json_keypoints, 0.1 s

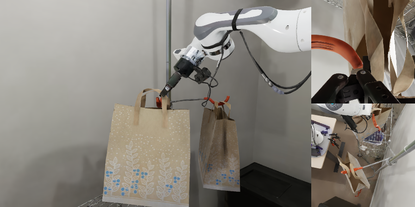R 588 63 494, 30 58 -76, -70 67 23, 50. Camera 59 635 580, 70 -70 -16, -71 -71 0
{"arm": {"points": [552.1, -5.8, 584.8, 612.9, 39.8, 485.5, 563.9, 87.1, 502.0]}}

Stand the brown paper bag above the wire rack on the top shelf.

{"arm": {"points": [533.9, 8.2, 582.1, 581.8, 63.3, 485.7, 561.4, 84.6, 492.5]}}
